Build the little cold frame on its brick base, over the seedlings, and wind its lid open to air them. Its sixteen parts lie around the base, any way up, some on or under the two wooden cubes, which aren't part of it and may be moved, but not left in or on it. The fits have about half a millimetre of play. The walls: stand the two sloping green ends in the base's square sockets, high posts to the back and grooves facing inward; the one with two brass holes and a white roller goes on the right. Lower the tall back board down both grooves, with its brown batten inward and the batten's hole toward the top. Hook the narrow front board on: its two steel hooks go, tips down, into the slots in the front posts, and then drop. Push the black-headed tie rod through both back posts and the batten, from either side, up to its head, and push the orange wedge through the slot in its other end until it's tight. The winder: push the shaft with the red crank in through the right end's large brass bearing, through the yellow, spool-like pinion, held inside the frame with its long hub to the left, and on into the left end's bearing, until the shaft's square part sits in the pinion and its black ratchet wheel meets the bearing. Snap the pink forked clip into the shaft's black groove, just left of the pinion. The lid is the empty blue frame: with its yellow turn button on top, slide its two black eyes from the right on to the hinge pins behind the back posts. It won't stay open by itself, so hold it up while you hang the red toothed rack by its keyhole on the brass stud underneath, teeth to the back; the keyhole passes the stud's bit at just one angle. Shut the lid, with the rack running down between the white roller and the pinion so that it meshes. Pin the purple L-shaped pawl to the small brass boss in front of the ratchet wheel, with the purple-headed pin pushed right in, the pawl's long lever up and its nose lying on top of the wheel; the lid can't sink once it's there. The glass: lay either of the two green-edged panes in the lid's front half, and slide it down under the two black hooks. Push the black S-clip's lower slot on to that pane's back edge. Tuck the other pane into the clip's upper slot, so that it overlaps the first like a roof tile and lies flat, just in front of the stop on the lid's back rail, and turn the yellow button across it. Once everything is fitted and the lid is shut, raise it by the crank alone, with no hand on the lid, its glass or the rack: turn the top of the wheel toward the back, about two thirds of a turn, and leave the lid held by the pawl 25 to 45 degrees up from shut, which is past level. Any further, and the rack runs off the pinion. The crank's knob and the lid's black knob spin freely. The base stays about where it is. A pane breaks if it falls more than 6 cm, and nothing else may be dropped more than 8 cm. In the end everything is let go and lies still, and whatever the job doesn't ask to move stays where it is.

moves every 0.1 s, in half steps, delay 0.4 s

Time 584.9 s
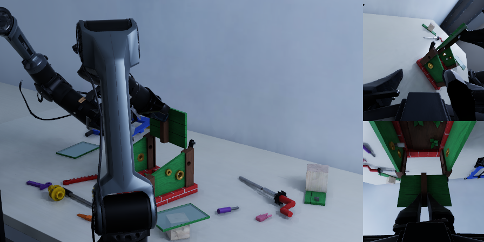C517 R488599574556566551434498575014 L461620599581549467493453412099

R504540500
R504540500
R504540500
R504540500
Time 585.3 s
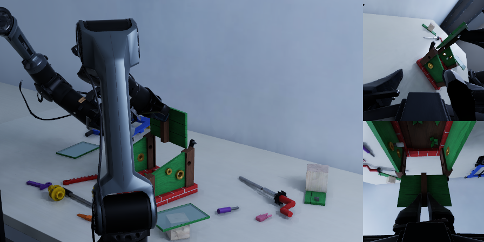C517 R488599574556564552434498575014 L461620599581549467493453412099

R502540500
R504540500
R502534500
R502526500496500500490
R500520500
R500512500498498500490
R498506502
R498498502
R500494502
R504488504
R508488506
R512486509498500500490
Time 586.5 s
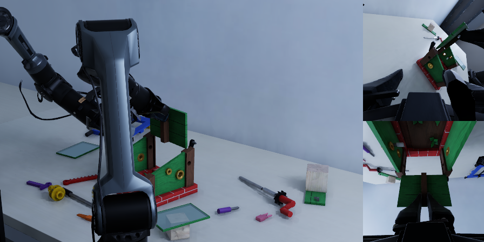C517 R488599574556565552433498575014 L461620599581549467493453412099

R512488507
R510488506
R508488508
R508488508
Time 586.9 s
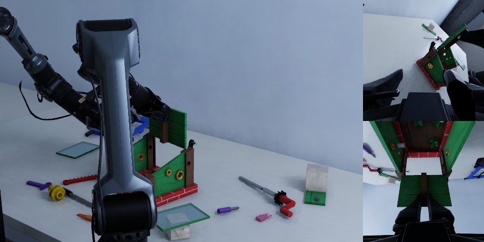C517 R487599574555566551434498575014 L461620599581549467493453412099

R508488508502498494490
R508488508502498494490
R508488508502498494490
R508490508
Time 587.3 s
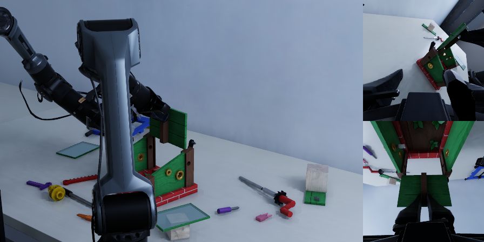C517 R488599574555568549434498575014 L461620599581549467493453412099

R504492506
R502496504
hold
hold
hold
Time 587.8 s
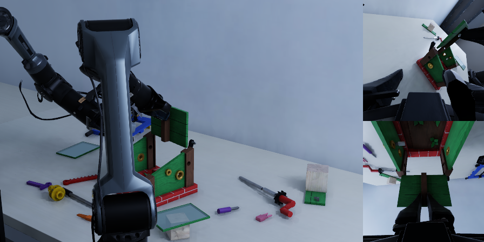C517 R488598574555567550434498575014 L461620599581549467493453412099

hold
R496502500
R494504500
R494504500
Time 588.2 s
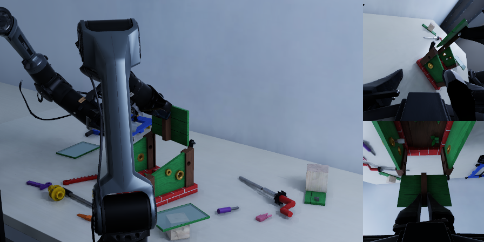C517 R489598575556566550434499575014 L461620599581549467493453412099

R496504500
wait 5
R496502500
R494502502
R496504502
R498504500
R498504500
R498504500
R498506500
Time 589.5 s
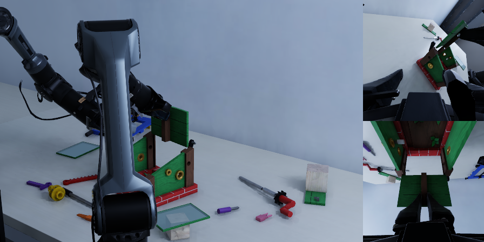C517 R488598575556566550434500575014 L461620599581549467493453412099

R500508500
R500508498
R500506498
R500506498
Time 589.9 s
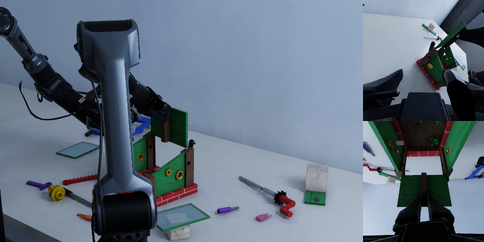C517 R488599575556566550434499575014 L461620599581549467493453412099

R498506498
R498504498
R498504500
hold
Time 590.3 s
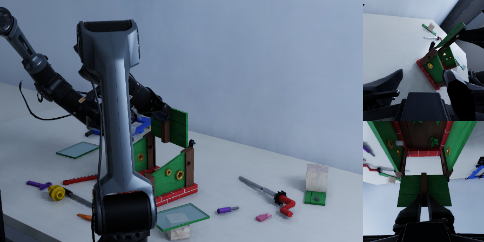C517 R488599575556566550434499575014 L461620599581549467493453412099

hold
R500508500
R500514500
R502520500
R502524500
R502524500
R502526500
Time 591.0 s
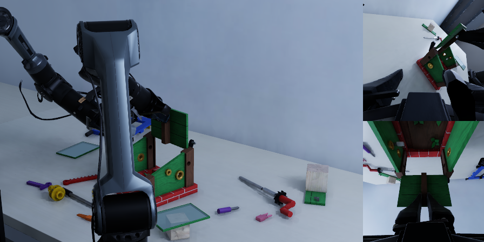C517 R488600575556566550434500575014 L461620599581549467493453412099

R502518500
R502510500
R500506500
hold
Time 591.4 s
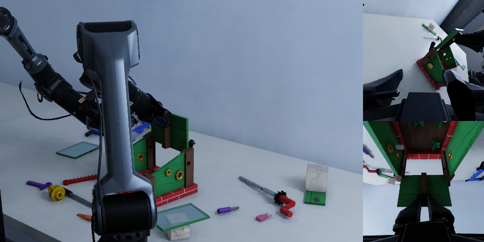C517 R488603575556565551433500574014 L461620599581549467493453412099

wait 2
R500516498
R500528498
R500538498
R500544500
R500544500
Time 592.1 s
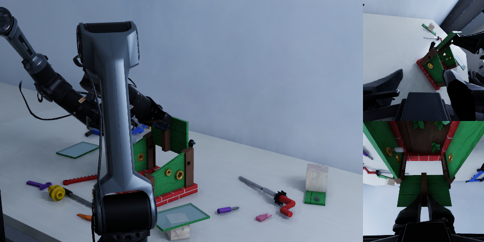C517 R488604575556565551433500574014 L461620599581549467493453412099

R500544500
R500544498
R498544500500500502490
R498542500
